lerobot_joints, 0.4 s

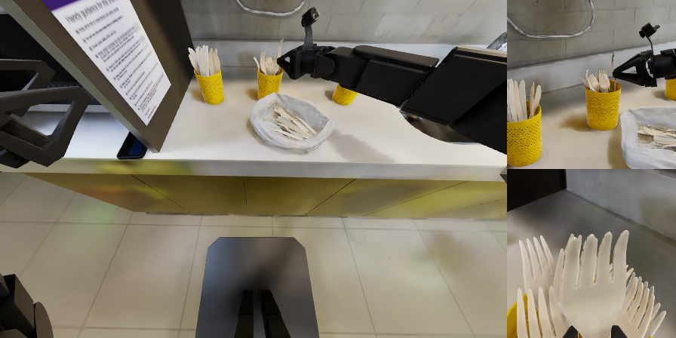R joints -77 33 86 -73 -80 4 8, 762 -68 143, 69 68 -25, 70 -71 -1, 15. L joints -8 -40 40 141 81 -11 -51, 395 266 266, 82 -57 4, -57 -82 0, 99. Torso joints 80. Base. Camera 218 26 363, 51 -1 -86, 0 -100 1
{"right_j1.pos": -76.8, "right_j2.pos": 32.5, "right_j3.pos": 85.9, "right_j4.pos": -73.5, "right_j5.pos": -80.3, "right_j6.pos": 3.6, "right_j7.pos": 8.2, "right_grip.pos": 15, "left_j1.pos": -8.2, "left_j2.pos": -39.7, "left_j3.pos": 40.4, "left_j4.pos": 141.3, "left_j5.pos": 80.9, "left_j6.pos": -10.6, "left_j7.pos": -50.6, "left_grip.pos": 99, "t1.pos": 80.0, "forward.pos": 0.0, "left.pos": 0.0, "turn_left.pos": 0.0}

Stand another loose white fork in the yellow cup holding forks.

{"right_j1.pos": -75.9, "right_j2.pos": 32.2, "right_j3.pos": 86.0, "right_j4.pos": -72.6, "right_j5.pos": -79.7, "right_j6.pos": 4.0, "right_j7.pos": 7.1, "right_grip.pos": 11, "left_j1.pos": -8.2, "left_j2.pos": -39.7, "left_j3.pos": 40.4, "left_j4.pos": 141.3, "left_j5.pos": 80.9, "left_j6.pos": -10.6, "left_j7.pos": -50.6, "left_grip.pos": 99, "t1.pos": 80.0, "forward.pos": 0.0, "left.pos": 0.0, "turn_left.pos": 0.0}
